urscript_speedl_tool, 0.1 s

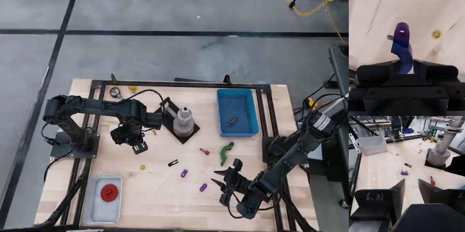R 173 906 144, -76 53 38, 44 -1 90, 27. L -174 885 293, -17 98 -14, 48 -4 -88, 19. Camera 1031, 1 91 42, 100 -1 0

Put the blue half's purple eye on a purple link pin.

speedl(in_tool([-0.018, 0.004, -0.023, -0.02, -0.04, 0.02]), a=5) # right
rq_move(172) # right
speedl(in_tool([-0.001, 0.000, 0.005, -0.01, 0.00, -0.27]), a=5) # left
rq_move(255) # left
